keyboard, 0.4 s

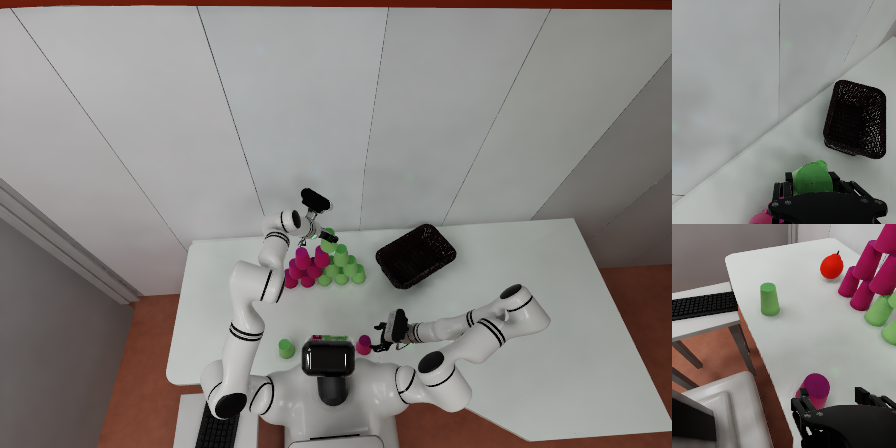R 107 1291 370, -58 80 17, 28 0 96, 61. L -50 1073 648, 30 86 40, 80 0 -60, 45. Camera 1431, -2 84 54, 100 2 0

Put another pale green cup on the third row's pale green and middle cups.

R> f9 s2 L> d2 f8 w1 x11
